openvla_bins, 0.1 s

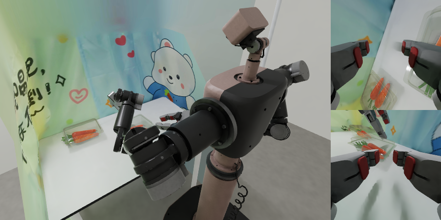R -37 77 1130, -84 8 53, 38 -62 69, 46. L -310 5 1206, -24 18 96, 67 74 3, 106. Camera 795, 0 -83 -56

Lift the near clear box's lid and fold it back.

128 128 128 128 128 128 121 131 130 126 128 128 128 253
